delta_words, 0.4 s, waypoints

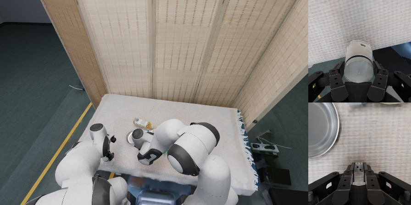R -97 1063 415, 3 99 10, 98 -1 -19, 15. L -345 973 326, -8 98 -16, 91 0 -41, 55. Camera 1091, -1 76 64, 100 1 0

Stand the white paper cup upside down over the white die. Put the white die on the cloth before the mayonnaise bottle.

R down 3 away 1 tipaway 0 open 20
